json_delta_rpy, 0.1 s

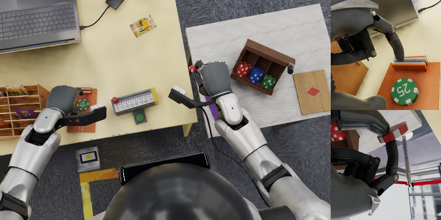R 446 -184 137, 63 19 -75, 78 -9 62, 6, tips 49 120 92, 41 130 117, 16 103 60, 2 115 66, -20 114 63. L 426 211 57, 1 -3 -100, -95 31 -2, 51, tips 57 -97 113, 46 -164 113, 21 -111 51, 1 -118 56, -19 -119 55. Camera 153 -28 1260, 16 -3 -99, -19 -98 0

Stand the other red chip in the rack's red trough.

{"right": {"position": {"x": -1.9, "y": -30.1, "z": -6.0}, "rotation": {"roll": -0.1, "pitch": 1.3, "yaw": -5.6}, "grip": 0.00}, "left": {"position": {"x": -0.2, "y": -1.4, "z": 1.1}, "rotation": {"roll": -0.1, "pitch": -0.1, "yaw": -0.1}, "grip": 0.59}}
